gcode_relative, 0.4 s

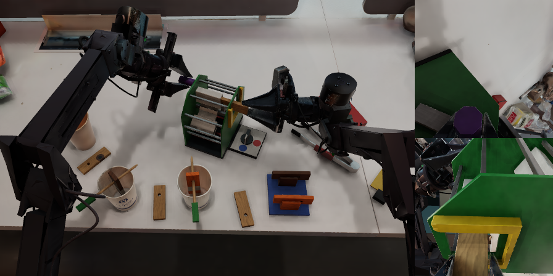R 496 -40 122, 3 100 0, 1 0 -100, 26. L 571 96 127, 37 -59 -72, 74 -29 61, 18. Camera 8 8 711, 57 5 -82, 4 -100 -4

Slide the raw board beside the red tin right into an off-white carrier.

T1 G91 G1 X4.2 Y8.7 Z0.4 A0.0 B0.0 C0.0 S0.0
T2 G91 G1 X0.0 Y0.0 Z0.0 A0.0 B0.0 C0.0 S5.8
